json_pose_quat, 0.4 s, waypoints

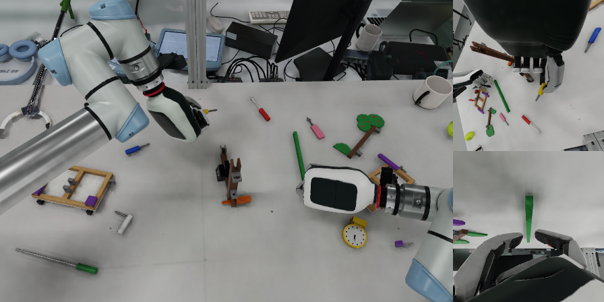R 542 -306 44, 70 0 -71, 0 100 0, 20, tips 24 112 201, 29 144 204, 11 102 144, -14 105 142, -31 108 141. L 737 9 128, 63 -55 -54, -72 -16 -68, 14, tips -28 104 208, -30 133 209, -15 98 148, 10 103 143, 26 109 141. Camera 189 -13 804, 52 -6 -85, -5 -100 4
{"right": {"position": [0.542, -0.306, 0.044], "rotation": [0.380, 0.001, 0.925, 0.000], "gripper": 0.020, "thumb": [0.024, 0.112, 0.201], "index": [0.029, 0.144, 0.204], "middle": [0.011, 0.102, 0.144], "ring": [-0.014, 0.105, 0.142], "little": [-0.031, 0.108, 0.141]}, "left": {"position": [0.737, 0.009, 0.128], "rotation": [0.051, -0.594, 0.647, -0.475], "gripper": 0.014, "thumb": [-0.028, 0.104, 0.208], "index": [-0.030, 0.133, 0.209], "middle": [-0.015, 0.098, 0.148], "ring": [0.010, 0.103, 0.143], "little": [0.026, 0.109, 0.141]}}

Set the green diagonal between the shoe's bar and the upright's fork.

{"right": {"position": [0.568, -0.306, 0.008], "rotation": [0.383, 0.009, 0.924, -0.003], "gripper": 0.026, "index": [0.029, 0.143, 0.204]}, "left": {"rotation": [0.050, -0.594, 0.647, -0.476], "gripper": 0.000, "thumb": [-0.028, 0.103, 0.208]}}
